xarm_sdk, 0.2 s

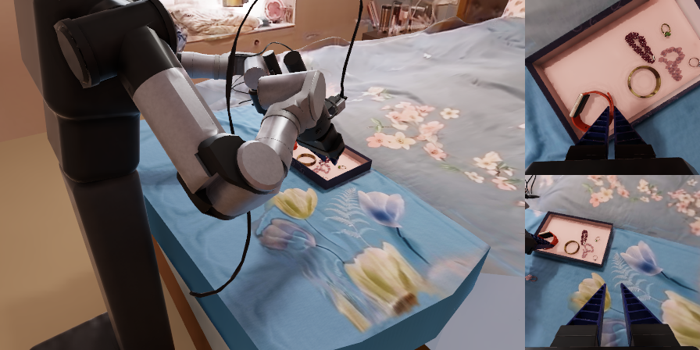R 433 -240 151, 60 16 -78, 26 -96 0, 29. L 525 44 20, 36 -21 -91, -50 -87 0, 10. Camera -190 -859 695, 47 68 -56, 83 -56 0
right.set_servo_cartesian([433.2, -240.2, 151.5, 179.8, -38.4, 15.4])
right.set_gripper_position(239)
left.set_servo_cartesian([525.2, 44.2, 20.0, 179.8, -24.5, -29.8])
left.set_gripper_position(80)

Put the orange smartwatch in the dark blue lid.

right.set_gripper_position(238)
left.set_servo_cartesian([526.2, 43.5, 21.2, 180.3, -25.0, -30.0])
left.set_gripper_position(156)
